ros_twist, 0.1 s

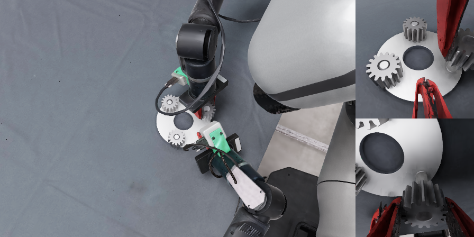R 252 -91 62, -21 9 -97, -35 -94 -1, 42. L 237 -31 42, 74 -45 -50, -52 -85 0, 0. Camera 179 217 814, 16 -32 -93, -90 -44 0

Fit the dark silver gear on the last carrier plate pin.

right_twist: {linear: {x: -0.005, y: -0.004, z: -0.009}, angular: {x: 0.00, y: 0.00, z: 0.00}}
right_gripper: {position: 0.028}
left_twist: {linear: {x: 0.000, y: 0.000, z: 0.000}, angular: {x: 0.00, y: 0.00, z: 0.00}}
left_gripper: {position: 0.000}
